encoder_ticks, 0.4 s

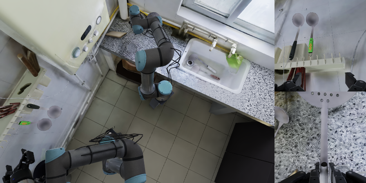R joints 57 -74 102 -118 -90 247, 542 -502 309, -1 0 -100, -98 18 1, 22. L joints 144 -116 78 -95 -128 33, 223 561 893, 82 7 -57, -9 100 0, 88. Camera -74 72 1764, 15 -14 -98, -70 -72 0
2696,1206,3214,701,1021,4861,22,3684,728,2931,971,593,2428,88

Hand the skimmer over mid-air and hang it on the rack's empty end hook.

2695,1198,3214,713,1030,4850,0,3667,719,2946,966,600,2397,88
